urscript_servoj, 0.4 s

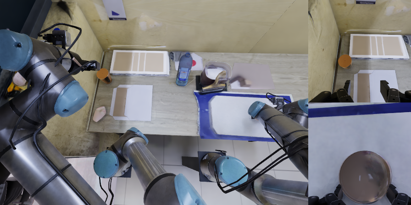R joints -119 -95 -136 -35 92 -205, 291 -578 26, 9 0 -100, -8 -100 -1, 79. L joints -44 -53 -111 -86 70 -139, 371 334 412, 47 -1 -88, 1 -100 2, 57. Camera 51 46 894, 35 4 -94, 4 -100 -2
servoj([-2.0856, -1.6556, -2.3759, -0.6042, 1.6141, -3.5723]) # right
rq_move(25) # right
servoj([-0.7695, -0.9201, -1.9432, -1.4997, 1.2183, -2.4180]) # left
rq_move(88) # left

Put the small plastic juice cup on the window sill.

servoj([-2.0765, -1.5889, -2.3591, -0.6877, 1.6138, -3.5681]) # right
rq_move(140) # right
servoj([-0.7897, -0.9961, -1.8790, -1.5066, 1.2426, -2.4128]) # left
rq_move(105) # left
